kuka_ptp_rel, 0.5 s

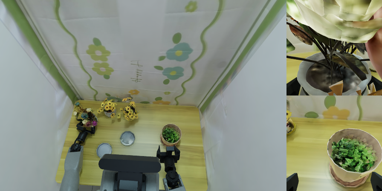R joints 45 -16 8 143 -12 -32 -15, 337 -185 206, 90 6 -44, 7 -100 0, 89. L joints -19 18 9 -90 20 -14 22, 530 366 59, 97 -24 -2, -24 -97 0, 82. Camera 64 -33 1323, 49 1 -87, 5 -100 2

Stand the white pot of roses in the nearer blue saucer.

R: GRIP(90.0)
L: PTP_REL {A1 -5.08, A2 -0.47, A3 0.43, A4 -8.43, A5 -0.05, A6 3.04, A7 -1.47}
L: GRIP(42.2)
